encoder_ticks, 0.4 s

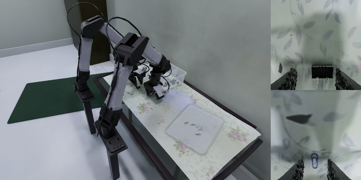R joints 18 116 76 -48 -14 102, 341 -47 16, -3 24 -97, -99 -11 1, 28. L joints -11 105 60 -33 24 67, 329 66 25, 10 -44 -89, -99 -17 -3, 45. Camera -153 -679 631, 42 69 -59, 85 -52 0
2253,3368,2913,1507,1891,3203,28,1925,3248,2730,1673,2318,2810,45

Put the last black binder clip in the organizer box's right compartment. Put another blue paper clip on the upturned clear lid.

2255,3373,2912,1514,1886,3202,29,1916,3268,2727,1678,2316,2802,45
